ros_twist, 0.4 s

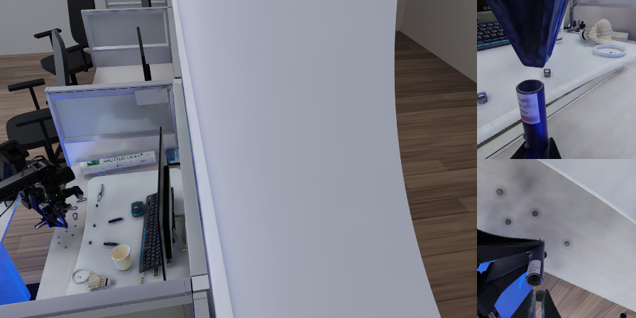R 333 -27 149, -2 -1 -100, 52 -86 0, 7. L 329 -16 80, 71 -70 -9, -70 -72 1, 12. Camera 874 -1278 1305, 13 79 -60, 99 -16 0

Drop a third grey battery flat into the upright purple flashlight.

right_twist: {linear: {x: 0.006, y: 0.017, z: -0.014}, angular: {x: 0.00, y: 0.00, z: 0.00}}
right_gripper: {position: 0.000}
left_twist: {linear: {x: 0.000, y: 0.000, z: 0.000}, angular: {x: 0.00, y: 0.00, z: 0.00}}
left_gripper: {position: 0.000}
